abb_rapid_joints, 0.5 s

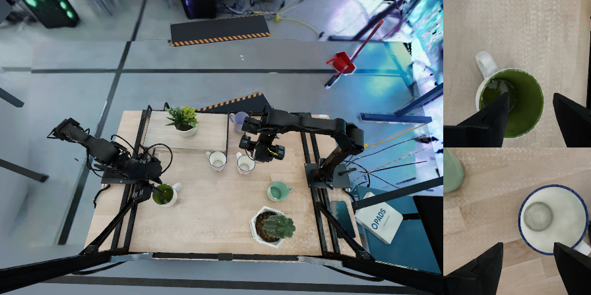R joints -16 99 85 -73 -14 -90, 49 -137 167, -22 10 -97, 28 96 4, 40. L joints -28 45 45 -57 0 -40, -99 277 182, -26 -47 -84, -93 -12 35, 36. Camera -253 20 932, 41 0 -91, 2 -100 0
T_ROB_R: MoveAbsJ [-15.7,99.0,85.4,-73.5,-14.3,-89.7], vmax, fine, tool0;
T_ROB_R: g_MoveTo 40.3;
T_ROB_L: MoveAbsJ [-27.5,44.6,44.9,-56.7,-0.1,-39.8], vmax, fine, tool0;
T_ROB_L: g_MoveTo 35.8;

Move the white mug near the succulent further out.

T_ROB_R: g_MoveTo 40.7;
T_ROB_L: MoveAbsJ [-29.5,42.4,44.7,-58.8,0.6,-41.0], vmax, fine, tool0;
T_ROB_L: g_MoveTo 36.4;
